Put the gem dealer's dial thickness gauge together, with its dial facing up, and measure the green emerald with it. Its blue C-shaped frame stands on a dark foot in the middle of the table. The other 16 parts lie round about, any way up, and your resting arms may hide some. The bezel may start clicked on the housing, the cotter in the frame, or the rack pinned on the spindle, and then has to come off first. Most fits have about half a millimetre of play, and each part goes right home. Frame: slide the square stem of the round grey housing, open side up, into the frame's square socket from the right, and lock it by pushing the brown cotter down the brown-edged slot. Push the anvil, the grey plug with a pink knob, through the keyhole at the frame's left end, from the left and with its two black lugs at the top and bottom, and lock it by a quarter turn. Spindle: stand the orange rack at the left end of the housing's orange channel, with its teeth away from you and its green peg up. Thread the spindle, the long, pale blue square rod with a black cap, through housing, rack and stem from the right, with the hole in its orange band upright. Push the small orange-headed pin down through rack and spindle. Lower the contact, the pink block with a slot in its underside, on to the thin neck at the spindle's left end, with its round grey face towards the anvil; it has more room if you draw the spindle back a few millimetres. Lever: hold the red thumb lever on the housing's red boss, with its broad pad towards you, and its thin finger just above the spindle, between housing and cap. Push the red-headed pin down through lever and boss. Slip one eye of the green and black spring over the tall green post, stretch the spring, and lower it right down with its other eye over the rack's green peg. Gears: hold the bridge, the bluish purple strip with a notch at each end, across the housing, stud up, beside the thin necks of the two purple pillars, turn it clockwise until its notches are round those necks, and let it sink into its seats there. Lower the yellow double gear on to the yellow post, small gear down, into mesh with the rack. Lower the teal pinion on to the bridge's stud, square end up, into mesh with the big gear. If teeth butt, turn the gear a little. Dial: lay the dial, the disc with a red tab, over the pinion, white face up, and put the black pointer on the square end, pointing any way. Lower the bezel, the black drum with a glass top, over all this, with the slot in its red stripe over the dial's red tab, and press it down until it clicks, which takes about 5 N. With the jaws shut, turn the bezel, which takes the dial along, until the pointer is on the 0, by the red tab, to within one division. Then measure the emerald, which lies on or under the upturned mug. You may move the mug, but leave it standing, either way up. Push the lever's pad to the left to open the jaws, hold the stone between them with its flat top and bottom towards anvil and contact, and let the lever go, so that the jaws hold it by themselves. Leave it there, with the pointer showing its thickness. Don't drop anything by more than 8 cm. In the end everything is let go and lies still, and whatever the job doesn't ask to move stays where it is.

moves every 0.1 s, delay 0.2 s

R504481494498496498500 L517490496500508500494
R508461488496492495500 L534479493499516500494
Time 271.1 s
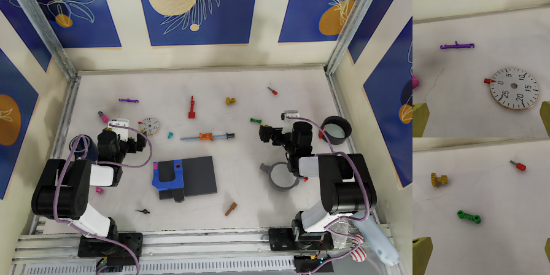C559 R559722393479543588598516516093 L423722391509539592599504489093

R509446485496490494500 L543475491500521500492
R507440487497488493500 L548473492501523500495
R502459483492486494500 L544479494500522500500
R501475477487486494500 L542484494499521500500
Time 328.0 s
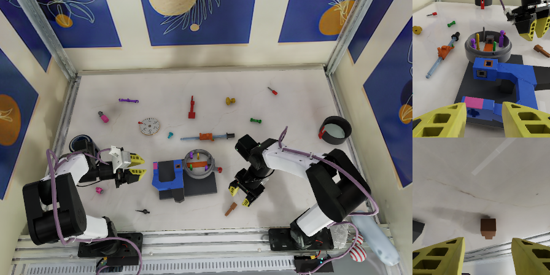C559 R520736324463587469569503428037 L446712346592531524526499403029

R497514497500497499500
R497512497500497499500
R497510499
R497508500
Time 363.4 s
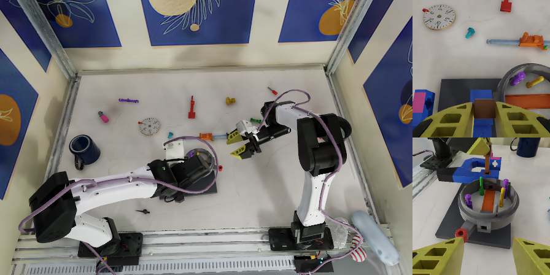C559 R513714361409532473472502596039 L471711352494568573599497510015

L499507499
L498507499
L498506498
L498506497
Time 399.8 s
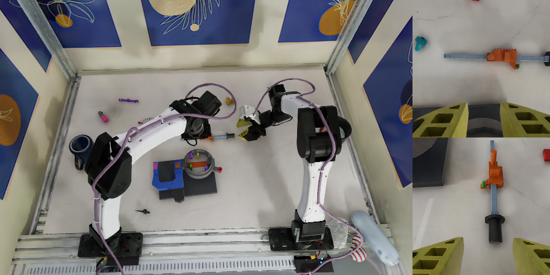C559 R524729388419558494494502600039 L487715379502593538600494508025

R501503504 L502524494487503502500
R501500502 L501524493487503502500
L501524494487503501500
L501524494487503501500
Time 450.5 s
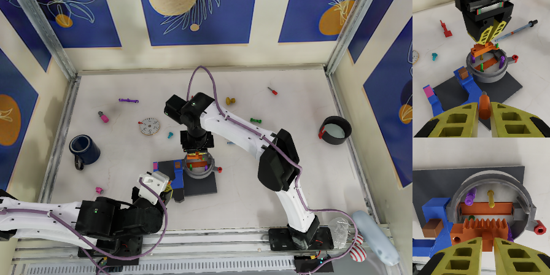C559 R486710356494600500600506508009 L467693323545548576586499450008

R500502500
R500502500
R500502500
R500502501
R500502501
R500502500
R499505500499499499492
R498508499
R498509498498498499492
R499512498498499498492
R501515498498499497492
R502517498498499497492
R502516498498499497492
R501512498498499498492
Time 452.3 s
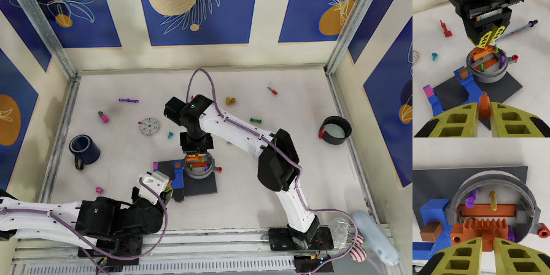C559 R486712356494600500600506508009 L467693323545548576586499450008

R501509499498499498492
R501509499498499498492
R501508499
R501505499
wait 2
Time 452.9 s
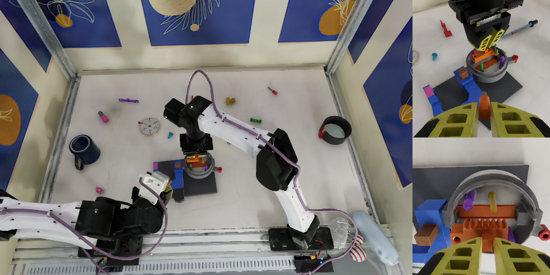C559 R486714355496600498600504509009 L467693323545548576586499450008

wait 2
R498502501
R497506502501500501492
R497509502
R497511501
R497510501
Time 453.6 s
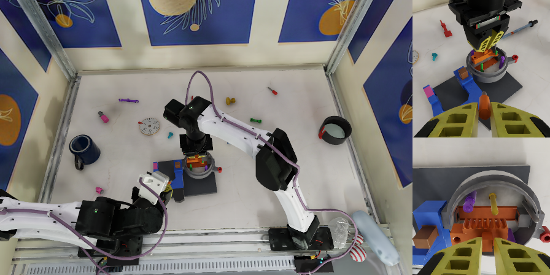C559 R486716355496600498600504509009 L467693323545548576586499450008

R497509501
R497507501
R498506500501499500492
R499506500
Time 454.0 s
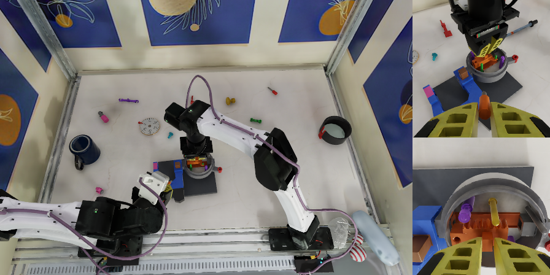C559 R486719355496600498600504509009 L467693323545548576586499450008

R501507498500500499492
R500504499
hold
hold
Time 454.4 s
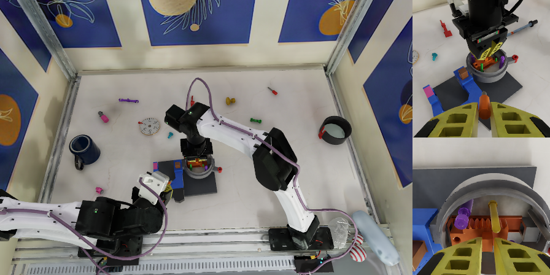C559 R486721355497600498600503509009 L467693323545548576586499450008

hold
R499501500
R498503501
R499504501
R499505501
R500506500
R501506500
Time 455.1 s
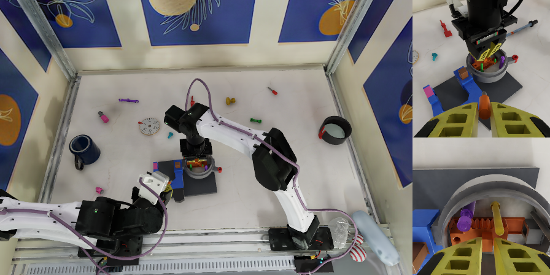C559 R485722355496600498599504510009 L467693323545548576586499450008

R501507499
R501506499
R501504500
R501503500
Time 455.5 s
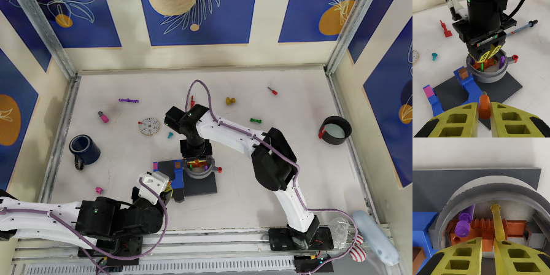C559 R486723355496600498599504510009 L467693323545548576586499450008

R501503499
R501503499
R501503499
R502503499
R502503499
R502503499
R502503499
R502503499
R502503499
R502503499
R502503499
R501502499
R500502499
R499501499
R498500499
R496500500
R494499500
R494499500
R494499500
R495499501
R495499501
R496499501
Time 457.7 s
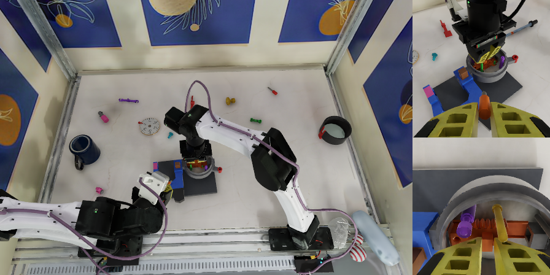C559 R485724355496600498599504510009 L467693323545548576586499450008

R496499501
R496499501
R496499501
R497499501
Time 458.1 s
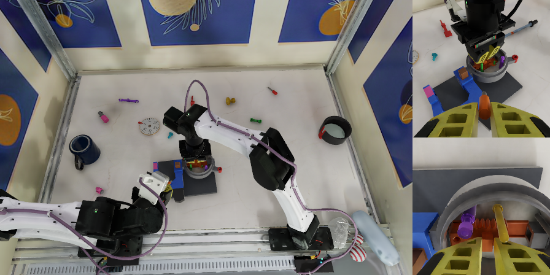C559 R485723355497600497600503509009 L467693323545548576586499450008

R497500501
R498500501
R498500501
R498500501
R498500501
R498500501
R498500501
R498500501
R498500500
R498500501
R499500500
R501500499500500499492
R501500499500500499505
R500500500
R500500500500500500508
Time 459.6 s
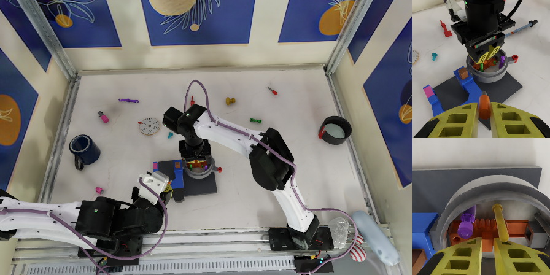C559 R485723355498600498600502509009 L467693323545548576586499450008

hold
hold
hold
hold
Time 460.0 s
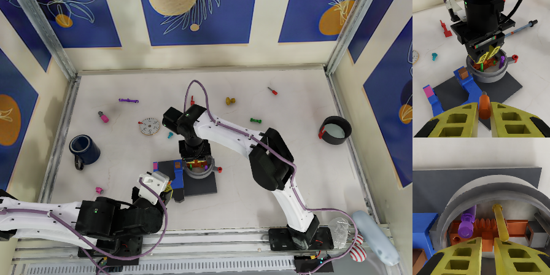C559 R485723355498600498600502509009 L467693323545548576586499450008

R500500500500500500514
hold
R502499499499500500495
R506497500499501499488
R504497499498501500493
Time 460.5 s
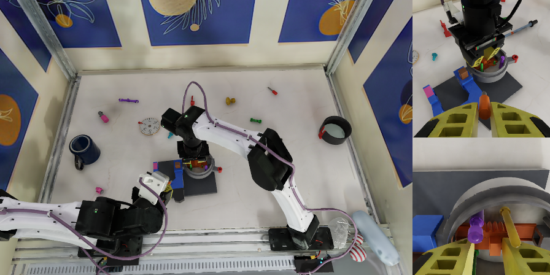C559 R484724355498600499599502510019 L467693323545548576586499450008

R500497498
R500497498
R500497498
R500497498
R500497498
R500497499
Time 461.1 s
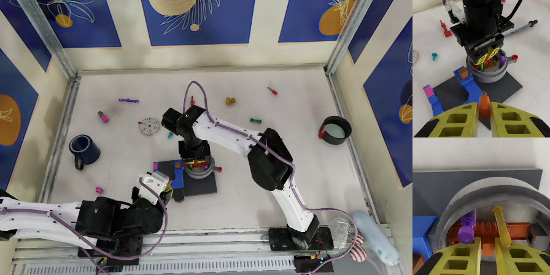C559 R485724355499600499600501509010 L467693323545548576586499450008

R500497499
R499497499
R499497500
R499497500
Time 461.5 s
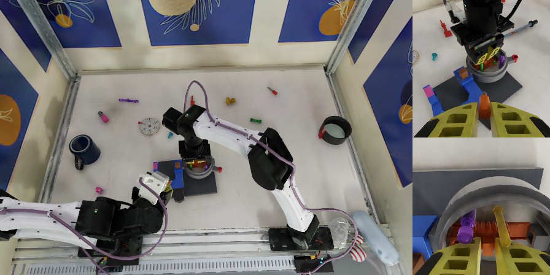C559 R485724355499600498600502509010 L467693323545548576586499450008

R499497500
R499497500
R499498500
R499498500
R499498500
R499498500
R499498500
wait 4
R500499500
R500500500
R500500500500500500507
R500500499500500500507
hold
R503501501
R503501501
R503501501
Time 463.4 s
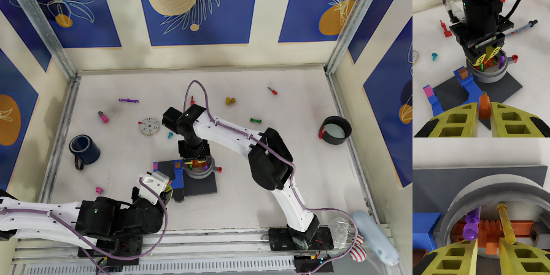C559 R484724355497600496600503509017 L467693323545548576586499450008

R503494501
R503487501
R502474501
R503464501
R505473500
R512488496499500494500
R518502493497500491500
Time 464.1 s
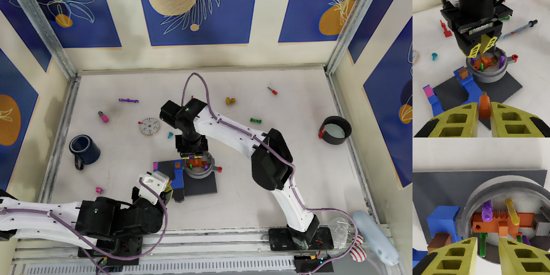C559 R481715356492600499599508509017 L467693323545548576586499450008

R517504495497500491500
R515504496498500492500
R514503497498500493500
R512504498499500494500
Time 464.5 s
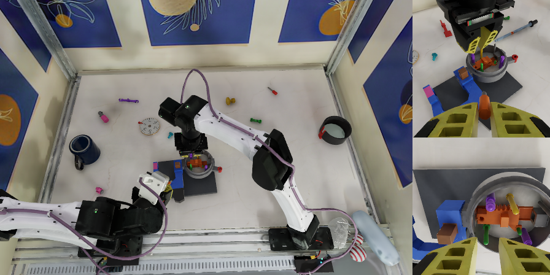C559 R481713355492600499599508509017 L467693323545548576586499450008

R509504500499500495500
R506504502500500496500
R504503503501500497500
R503504504
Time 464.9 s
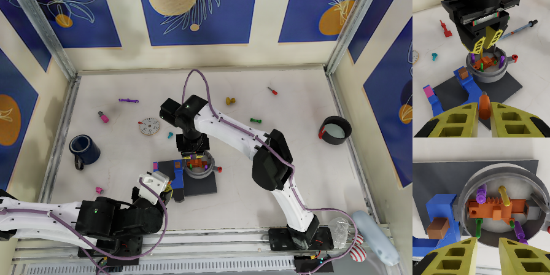C559 R483713354495600496599505509017 L467693323545548576586499450008

R502505504
R501505503
R500504502
R500504501
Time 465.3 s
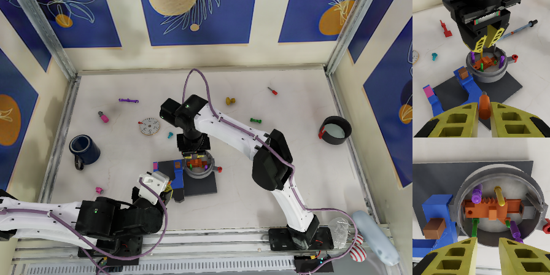C559 R484713354497600497600503509017 L467693323545548576586499450008

R500504501
R500503501
R500502501
R500502501
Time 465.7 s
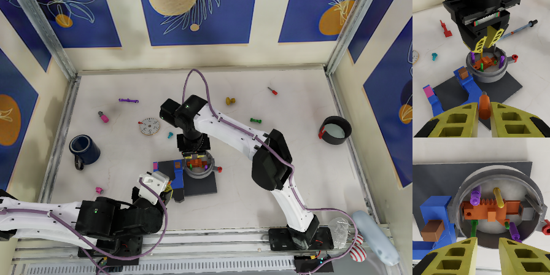C559 R484713354498600497600502509017 L467693323545548576586499450008

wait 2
R513501505502493502500
R527502510504486504500
R525498510504488505500
R525484517509485511500
R522477521512480515500
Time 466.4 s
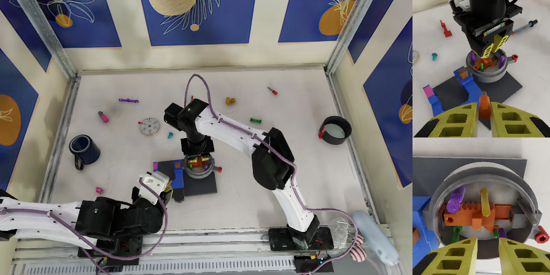C559 R490720354503600493599498515017 L467693323545548576586499450008

R517479514510483513500
R519482517510481513507
R522487518510478513507
R516489511508482511500
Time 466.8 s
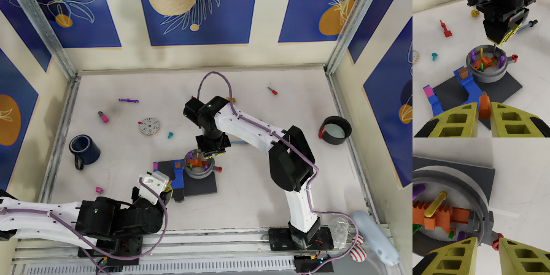C559 R500718357498600497597503526017 L467693323545548576586499450008

R519486514509481512500
R519486515510477514500
R513487510509481513500
R518487513509480513500
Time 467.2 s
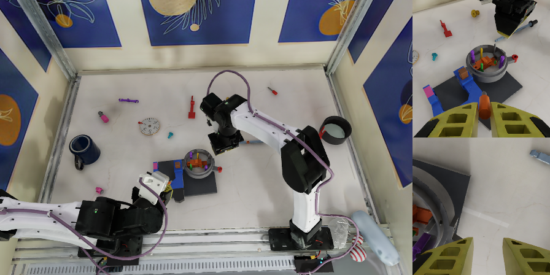C559 R510720362494600501591505542023 L467693323545548576586499450008

R519488515510477515500
R512488510509480513500
R517488513510479514506
R518488515511477514506
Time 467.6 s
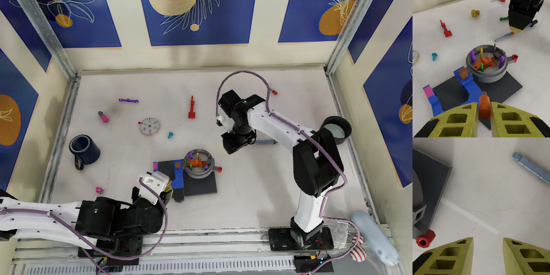C559 R521721365488599502582509556023 L467693323545548576586499450008

R510488510509480513500
R516489513510479513500
R518490514512476514500
R511490509510479513500
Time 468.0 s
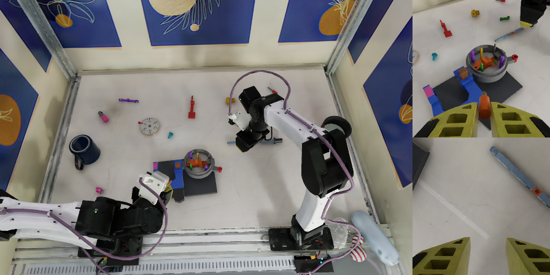C559 R530722369482598502573512568028 L467693323545548576586499450008

R517490511511479513506
R518490514512476514506
R510490509511479513500
R516494511511479513500
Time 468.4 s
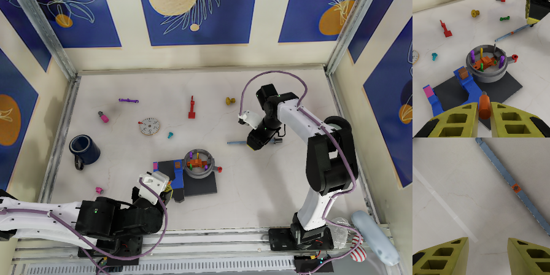C559 R539724372475597502560514579032 L467693323545548576586499450008

R518498511510476513500
R510499508508479512500
R517503511508479511500
R518501514510476512500
